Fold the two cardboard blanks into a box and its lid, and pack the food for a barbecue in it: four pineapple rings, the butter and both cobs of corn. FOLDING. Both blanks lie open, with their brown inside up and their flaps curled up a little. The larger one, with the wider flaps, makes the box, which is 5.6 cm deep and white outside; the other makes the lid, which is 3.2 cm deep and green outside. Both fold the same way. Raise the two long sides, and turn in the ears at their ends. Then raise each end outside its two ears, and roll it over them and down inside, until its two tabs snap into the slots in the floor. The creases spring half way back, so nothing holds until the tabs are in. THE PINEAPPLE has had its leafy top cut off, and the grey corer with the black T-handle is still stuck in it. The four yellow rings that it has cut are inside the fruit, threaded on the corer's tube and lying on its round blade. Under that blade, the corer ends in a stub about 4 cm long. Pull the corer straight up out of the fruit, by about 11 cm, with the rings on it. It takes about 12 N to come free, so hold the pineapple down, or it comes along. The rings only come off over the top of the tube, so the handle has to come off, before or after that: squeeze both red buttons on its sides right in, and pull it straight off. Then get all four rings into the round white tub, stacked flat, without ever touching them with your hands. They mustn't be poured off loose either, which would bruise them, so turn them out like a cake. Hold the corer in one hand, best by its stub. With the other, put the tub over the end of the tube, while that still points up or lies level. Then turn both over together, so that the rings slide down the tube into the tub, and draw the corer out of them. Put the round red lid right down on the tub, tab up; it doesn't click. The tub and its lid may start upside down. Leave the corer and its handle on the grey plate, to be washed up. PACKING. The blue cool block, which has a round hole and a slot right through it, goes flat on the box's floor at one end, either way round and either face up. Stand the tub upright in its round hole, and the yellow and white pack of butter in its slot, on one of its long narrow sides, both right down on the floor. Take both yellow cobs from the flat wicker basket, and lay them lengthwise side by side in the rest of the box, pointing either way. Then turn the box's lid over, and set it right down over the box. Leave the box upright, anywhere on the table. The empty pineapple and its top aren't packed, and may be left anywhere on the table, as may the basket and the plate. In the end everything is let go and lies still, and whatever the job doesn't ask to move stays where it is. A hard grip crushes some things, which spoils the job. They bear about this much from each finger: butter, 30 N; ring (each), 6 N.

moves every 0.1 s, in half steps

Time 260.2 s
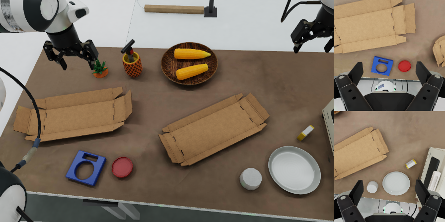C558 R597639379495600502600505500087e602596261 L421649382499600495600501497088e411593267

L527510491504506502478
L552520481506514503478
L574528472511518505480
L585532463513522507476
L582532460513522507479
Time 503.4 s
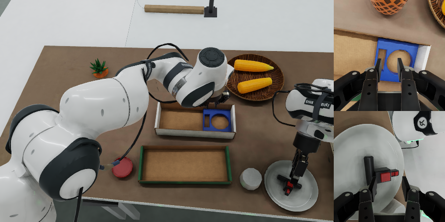C558 R596719309477571433463430439049e603596262 L532707381511598518599487511034e438608295

R501438570501498514505 L495430533496464478508
R481456574504500522510 L499438528494466481500
R468472582505500528509 L499442528494466481500
R461486588505502532509 L499442530492464481500
R459492593505500532510 L497444532492464481500
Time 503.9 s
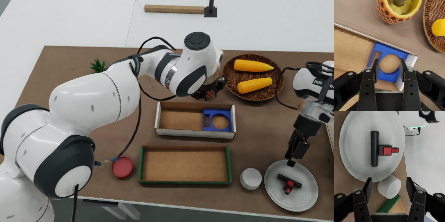C558 R591711322466572440472431433061e603597265 L531700386520597515592476530038e435607295

R457496595507500531509 L495446533490464481500
R458496597507500531509 L495448531490464481500
R456496597509500533500 L495452531490464483500
R456496597509500533500 L495454533488464483500
R455496595511500531500 L495456533488466483500
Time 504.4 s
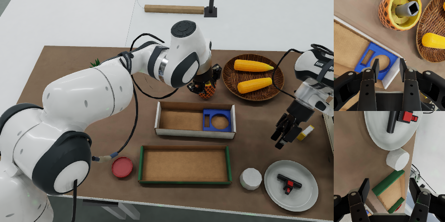C558 R582709339450570449484435426070e602600273 L530694391529595511581469550038e433607296

R455498595511500531500 L495460535486466483500
R453498595513500531500 L496464537486466483500
R453498595513500531500 L498468536486464483500
R453498595515500531500 L498474538484466484500
R453500595515500529500 L500478540484466484500
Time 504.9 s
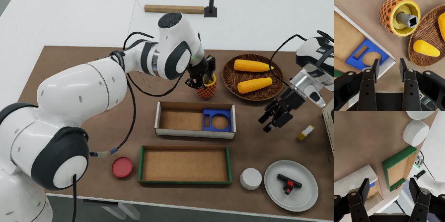C558 R573706356435565460494443418070e601604281 L528691396537592508567467567038e431607298

R451500595517500528500 L498480542484466484500
R451502595517500528500 L498484544482466486500
R452504597519500528500 L498486544482466486500
R452506597519502526500 L498486544480466486500
R452508599521502524500 L498490544480468486500
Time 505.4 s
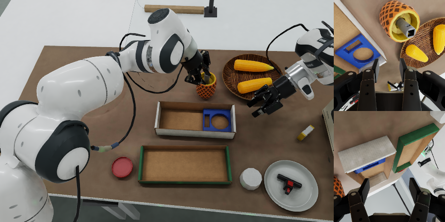C558 R565703370424558469501454411070e601608287 L528690400545589505552470580038e430609301

R452510599523504524500 L496492545480468486500
R450512602523504524500 L497494547480468486500
R450512602525506524500 L496498545478468486500
R450514602524506522500 L496502545479468488500
R450514602524506522500 L496504545479468488500
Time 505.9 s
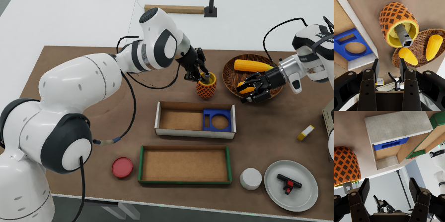C558 R556701388414548484502472404070e601614293 L527692406553585501532479592038e429613306

R448514602524506522500 L497506547477470488500
R448514602526508519500 L497508547477470488500
R452514597524508518500 L496508545477472490500
R463516574518504514500 L496504539483478494500
R466518566513504513500 L497502534485480493500
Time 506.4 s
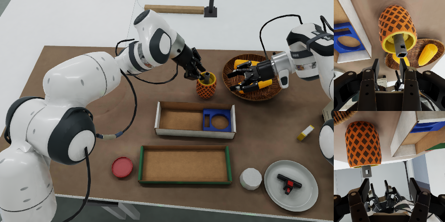C558 R548699402408540496499488401070e601619299 L526696411560580497518490598038e429617311

R470518559513504511500 L499500532487482495500
R471518555511504511500 L497498530489482495500
R473518549509502509500 L497498528492484497500
R476520545507502507500 L497496526492486499500
R480520540507502505500 L496494524494488499500
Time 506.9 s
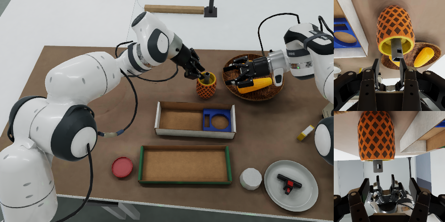C558 R544698410406535501497496400070e601623301 L526698413563578496510497599038e428619313

R482522536505502506500 L496494524494488499500e495512513
R481520532505502506500 L496494522494490499500
R481520532505502506500 L496494522494490499500
R481522530505502506500 L496496522496490500500
R485522526 L498494520496492500500
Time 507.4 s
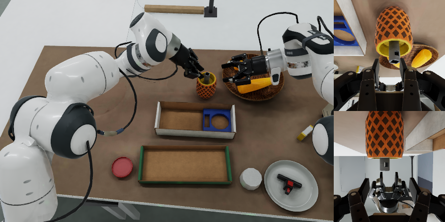C558 R543698413405532504496500400070e601624303 L525699415564576496507500600038e428620315

R486524522 L500492516498492502500
R490524517 L500490516500494502500
R489522515 L499488514
R489522513 L499488514
R489522513 L499492512
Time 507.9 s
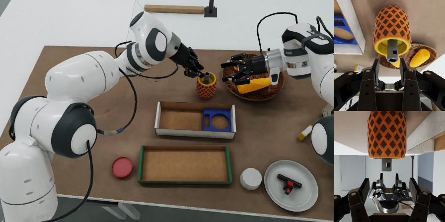C558 R542698414405532504496501400070e601625303 L525698416565576496505501600038e428620315

R491522511 L499496510
R493516509 L497502506
R497508506 L496504504
L498506502
R502494500
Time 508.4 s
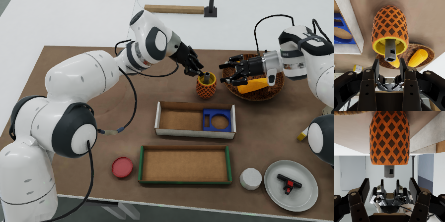C558 R541701416405531504496500400070e600628306 L525697417564577497504500600038e428620315

R502494498
R502496496
R499498494
R499498494
R499498494
R499498494
R499498494
R499498494
R501498494
R501498494
R501498494
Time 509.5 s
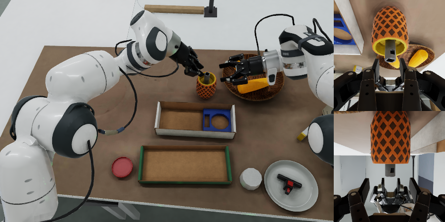C558 R541701416405531504496500400070e601628306 L525698417564577497504500600038e428621315

R501498494
R501498494
R501500494
R500500496
R500502496
